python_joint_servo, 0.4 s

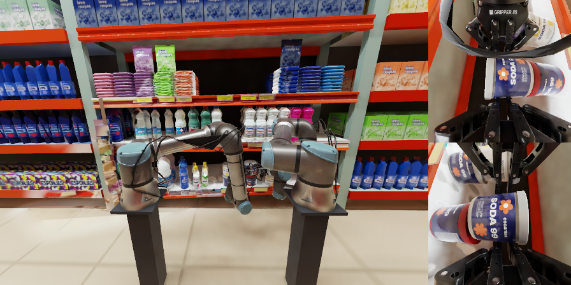R joints 65 -9 118 -274 -48 80, 589 -278 -212, 93 30 -21, 20 6 98, 16. L joints 22 -9 89 -245 -42 -107, 564 -163 -215, 93 -33 -17, -20 -5 -98, 15. Camera -559 14 277, 97 4 -25, 4 -100 -2
right.servo_j([1.141, -0.151, 2.068, -4.774, -0.846, 1.391])
right.gripper.move(0.016)
left.servo_j([0.387, -0.151, 1.549, -4.283, -0.739, -1.874])
left.gripper.move(0.015)

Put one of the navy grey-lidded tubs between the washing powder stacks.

right.servo_j([1.135, -0.118, 2.131, -4.860, -0.815, 1.379])
right.gripper.move(0.015)
left.servo_j([0.329, -0.170, 1.639, -4.332, -0.668, -1.907])
